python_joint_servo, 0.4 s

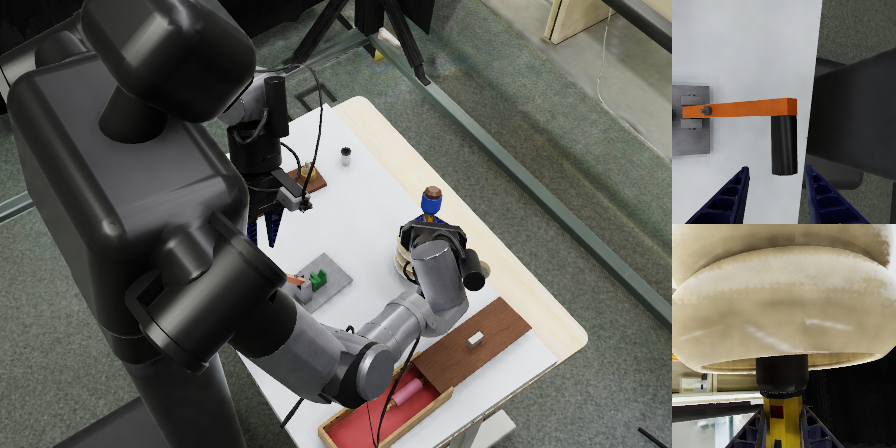R joints -32 -18 20 -61 -76 37 27, 499 -34 128, 48 62 -62, -76 64 5, 21. L joints -27 45 -41 -123 70 82 105, 180 50 201, -24 -48 -84, -93 -14 34, 36. Camera -134 -641 1369, 32 47 -83, 83 -56 0
right.servo_j([-0.552, -0.309, 0.343, -1.056, -1.331, 0.647, 0.464])
right.gripper.move(0.021)
left.servo_j([-0.469, 0.794, -0.717, -2.154, 1.224, 1.425, 1.839])
left.gripper.move(0.036)

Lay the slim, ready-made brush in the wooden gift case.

right.servo_j([-0.473, -0.383, 0.347, -1.232, -1.281, 0.679, 0.576])
right.gripper.move(0.047)
left.gripper.move(0.038)
